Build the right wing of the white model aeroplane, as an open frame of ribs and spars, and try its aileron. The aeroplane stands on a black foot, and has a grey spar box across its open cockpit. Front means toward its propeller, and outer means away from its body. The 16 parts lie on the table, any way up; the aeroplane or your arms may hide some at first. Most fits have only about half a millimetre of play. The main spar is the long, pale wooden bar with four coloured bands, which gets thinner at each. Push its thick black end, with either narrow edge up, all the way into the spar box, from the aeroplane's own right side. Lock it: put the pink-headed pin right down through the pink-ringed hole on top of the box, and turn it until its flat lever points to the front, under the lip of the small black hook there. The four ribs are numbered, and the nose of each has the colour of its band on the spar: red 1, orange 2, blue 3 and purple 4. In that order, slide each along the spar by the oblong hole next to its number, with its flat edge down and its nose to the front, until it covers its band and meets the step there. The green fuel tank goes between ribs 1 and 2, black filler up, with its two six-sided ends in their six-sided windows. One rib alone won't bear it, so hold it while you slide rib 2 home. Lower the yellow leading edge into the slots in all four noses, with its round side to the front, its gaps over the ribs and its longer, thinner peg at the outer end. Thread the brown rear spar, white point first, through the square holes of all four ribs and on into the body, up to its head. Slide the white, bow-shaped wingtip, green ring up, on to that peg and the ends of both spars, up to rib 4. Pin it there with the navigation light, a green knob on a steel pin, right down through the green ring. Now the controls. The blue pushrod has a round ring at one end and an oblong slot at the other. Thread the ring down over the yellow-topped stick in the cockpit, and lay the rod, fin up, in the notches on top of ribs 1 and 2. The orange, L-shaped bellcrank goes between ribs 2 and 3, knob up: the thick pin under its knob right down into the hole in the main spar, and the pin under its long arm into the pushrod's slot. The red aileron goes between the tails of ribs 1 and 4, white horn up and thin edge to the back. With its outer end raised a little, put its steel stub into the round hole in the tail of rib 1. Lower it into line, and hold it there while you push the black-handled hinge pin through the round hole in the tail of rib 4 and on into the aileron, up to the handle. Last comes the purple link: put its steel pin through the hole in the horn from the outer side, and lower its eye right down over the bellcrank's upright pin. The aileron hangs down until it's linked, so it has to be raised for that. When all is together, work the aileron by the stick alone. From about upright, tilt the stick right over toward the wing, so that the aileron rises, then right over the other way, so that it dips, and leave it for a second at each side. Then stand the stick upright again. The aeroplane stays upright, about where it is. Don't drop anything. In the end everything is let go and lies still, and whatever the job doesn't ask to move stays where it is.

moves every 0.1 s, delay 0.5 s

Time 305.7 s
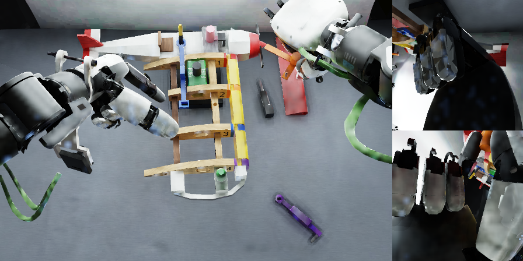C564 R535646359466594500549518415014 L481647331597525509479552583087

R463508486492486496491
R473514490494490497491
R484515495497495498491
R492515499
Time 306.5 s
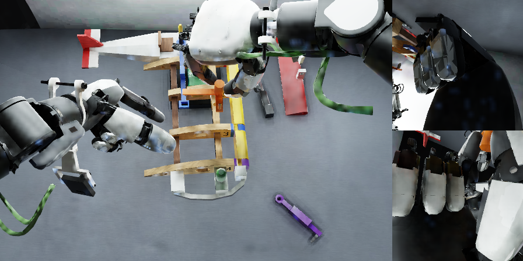C564 R504642343474587459587502450014 L480651326598516512480560577087

R498499501
R498499501
hold
hold
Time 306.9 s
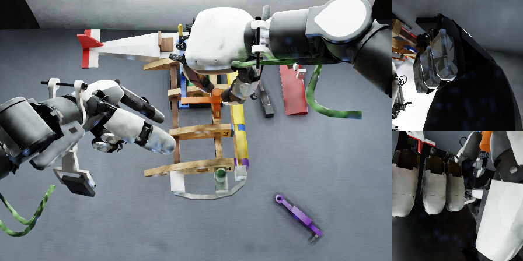C564 R504646342476587457587500451014 L480652326598516512480560577087

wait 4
R501499502501501500491
R501499503501502500491
R502499502
hold
hold
hold
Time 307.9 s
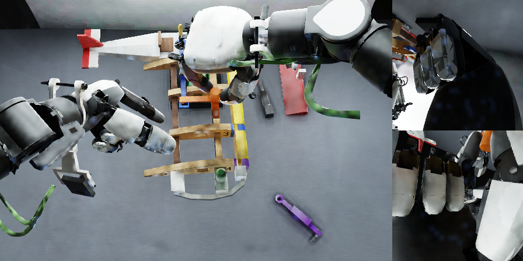C564 R503646343475587458587501451014 L480652326598516512480560577087

hold
hold
hold
hold
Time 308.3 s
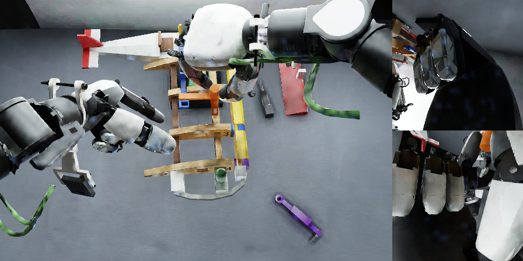C564 R503645343475588459586501449014 L480652326598516512480560577087

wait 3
R500501500501500499491
hold
R500502500
R500502501
R500503501
R500503500
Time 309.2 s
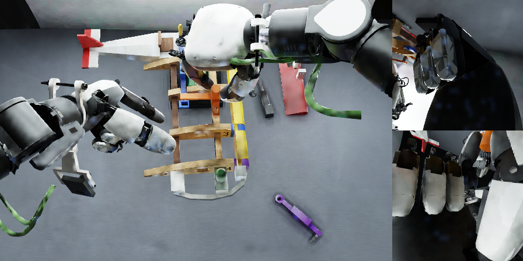C564 R503645343475588459586501449014 L480652326598516512480560577087

R500504500
R500504500
R499504500
R499504500
